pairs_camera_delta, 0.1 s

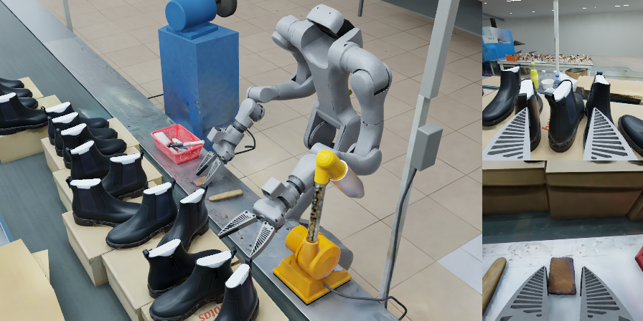R -153 66 2166, -59 80 15, -49 -49 72, 63. L -13 237 1499, -67 63 -39, -71 -40 58, 110. Camera 1312, 0 -83 -56

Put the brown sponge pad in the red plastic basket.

R: position x=+2 y=+3 z=-1 rotation rx=-0.3 ry=+0.0 rz=-0.3 grip=-1 | L: position x=+0 y=+0 z=+0 rotation rx=+0.0 ry=+0.0 rz=+0.0 grip=-1
